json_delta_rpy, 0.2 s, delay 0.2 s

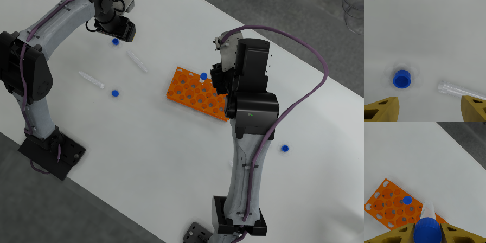R 437 -33 279, 42 38 -82, 74 -67 6, 20. L 406 314 70, 3 -10 -99, 22 -97 11, 51. Camera 211 -50 971, 8 5 -100, 55 -84 0

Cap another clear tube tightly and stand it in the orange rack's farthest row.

{"right": {"position": {"x": 0.0, "y": -0.4, "z": -19.4}, "rotation": {"roll": -1.2, "pitch": 2.2, "yaw": 0.1}, "grip": 0.09}, "left": {"position": {"x": -0.2, "y": 0.3, "z": 0.0}, "grip": 0.55}}
